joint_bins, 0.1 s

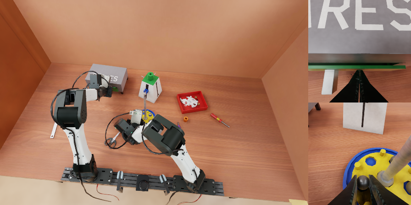R joints 60 125 62 10 54 47, 340 61 30, 87 -11 -48, -12 -99 1, 17. L joints 5 117 68 3 9 8, 510 281 56, 69 -8 -72, -10 -100 2, 0. Camera -132 -47 920, 55 3 -83, 9 -100 2

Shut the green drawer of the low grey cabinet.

128 128 128 128 128 128 6 128 128 128 128 127 128 0
